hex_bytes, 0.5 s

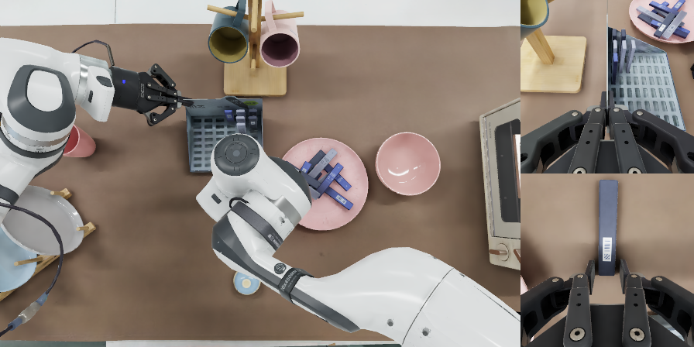R -42 839 39, -1 99 -15, -100 -1 3, 32. L -160 723 243, 77 63 1, 2 0 -100, 3. Camera 854, 0 99 12, 100 0 0

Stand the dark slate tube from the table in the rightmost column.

8218017EA7E38217F8AD5800800800800800800FF9
